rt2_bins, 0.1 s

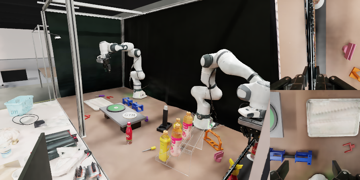R 502 -445 448, -15 -4 -99, 4 -100 3, 87. L 319 1003 228, -4 0 -100, 6 -100 0, 18. Camera 1284 1222 755, -56 -78 -28, -82 58 0

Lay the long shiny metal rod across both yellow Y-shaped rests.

0 128 128 128 128 128 128 1 128 128 127 128 127 128 254
